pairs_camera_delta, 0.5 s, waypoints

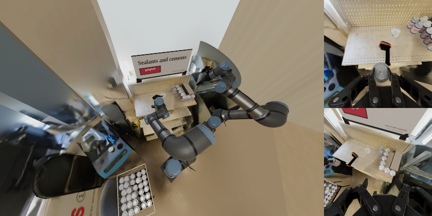R 406 -269 991, -32 20 93, 77 -51 37, 87. L -56 -13 1076, -11 15 98, 98 -17 13, 42. Camera 1072, 0 -58 -81

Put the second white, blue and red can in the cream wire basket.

L: position x=-145 y=+183 z=-113 rotation rx=+0.1 ry=-9.7 rz=-13.5 grip=-15
